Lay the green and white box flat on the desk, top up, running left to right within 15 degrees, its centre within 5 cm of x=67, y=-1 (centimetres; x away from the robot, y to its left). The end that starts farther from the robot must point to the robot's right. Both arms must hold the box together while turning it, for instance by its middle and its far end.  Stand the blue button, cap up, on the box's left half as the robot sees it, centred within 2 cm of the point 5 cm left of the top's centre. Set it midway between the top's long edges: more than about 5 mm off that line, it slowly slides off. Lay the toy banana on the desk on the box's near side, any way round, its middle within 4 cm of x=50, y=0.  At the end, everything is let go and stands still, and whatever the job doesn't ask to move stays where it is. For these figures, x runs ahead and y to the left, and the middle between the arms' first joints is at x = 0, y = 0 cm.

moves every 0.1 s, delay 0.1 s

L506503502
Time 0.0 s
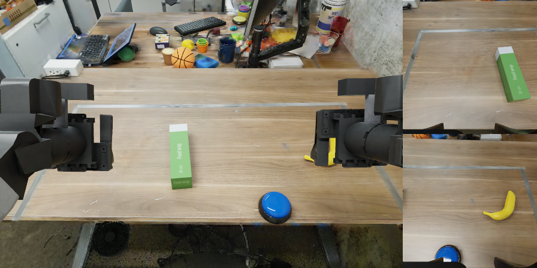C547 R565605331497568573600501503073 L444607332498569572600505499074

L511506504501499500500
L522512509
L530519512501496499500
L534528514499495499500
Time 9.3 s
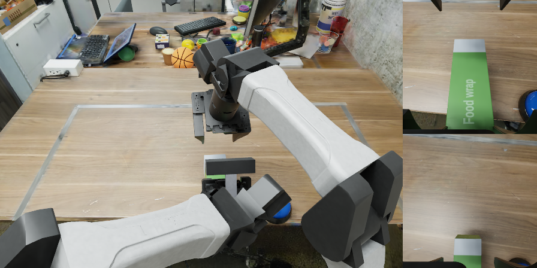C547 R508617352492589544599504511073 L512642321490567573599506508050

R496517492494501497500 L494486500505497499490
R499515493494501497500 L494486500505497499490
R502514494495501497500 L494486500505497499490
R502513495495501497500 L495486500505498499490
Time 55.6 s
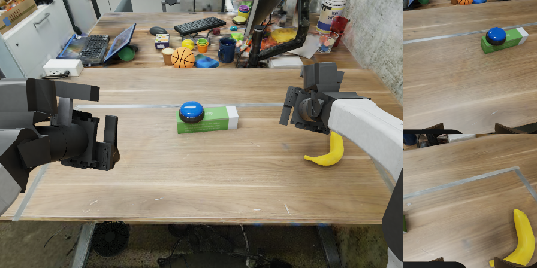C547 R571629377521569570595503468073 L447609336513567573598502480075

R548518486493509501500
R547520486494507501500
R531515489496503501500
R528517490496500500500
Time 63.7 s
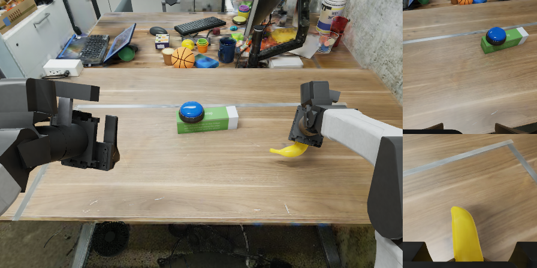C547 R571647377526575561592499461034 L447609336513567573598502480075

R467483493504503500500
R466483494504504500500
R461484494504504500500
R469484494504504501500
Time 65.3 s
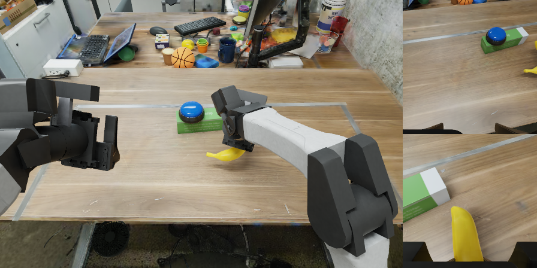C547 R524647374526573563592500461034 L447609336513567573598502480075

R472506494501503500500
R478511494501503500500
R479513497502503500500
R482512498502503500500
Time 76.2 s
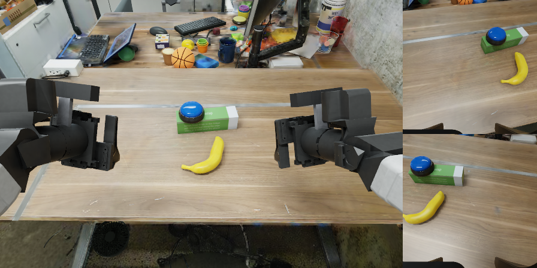C547 R551618341483567572598502521074 L447609336513567573598502480074

hold
hold
hold
hold
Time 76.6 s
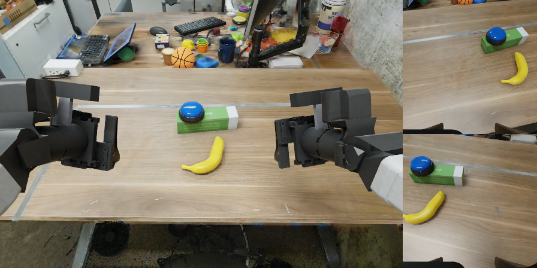C547 R551618341483567572598502521074 L447609336513567573598502480074

done
